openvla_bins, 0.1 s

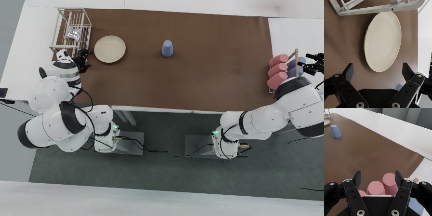R 774 -267 1016, -56 -51 66, 76 -64 15, 70. L -456 -315 1190, 38 -43 82, 32 -77 -55, 87. Camera 1168, 0 -30 -95

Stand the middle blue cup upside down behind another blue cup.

138 131 127 129 128 131 203 128 128 128 128 128 128 255
